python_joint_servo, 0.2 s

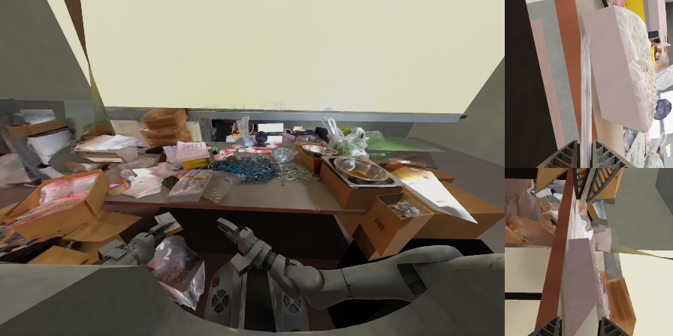R joints -51 -40 -102 -102 -44 -27 -34, 174 161 39, 61 79 1, -1 0 100, 27. L joints 137 22 -29 -117 -115 24 -2, 166 377 41, 94 -18 -30, 28 -15 95, 8. Base. Camera -236 23 564, 86 0 -51, 0 -100 0
right.servo_j([-0.891, -0.701, -1.775, -1.780, -0.764, -0.478, -0.594])
right.gripper.move(0.027)
left.servo_j([2.388, 0.388, -0.508, -2.037, -2.001, 0.412, -0.026])
left.gripper.move(0.008)
base.move(0.000, 0.000, 0.000)

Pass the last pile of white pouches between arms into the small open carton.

right.servo_j([-0.915, -0.738, -1.775, -1.806, -0.756, -0.513, -0.614])
right.gripper.move(0.028)
left.servo_j([2.436, 0.380, -0.546, -2.102, -2.020, 0.386, 0.052])
left.gripper.move(0.002)
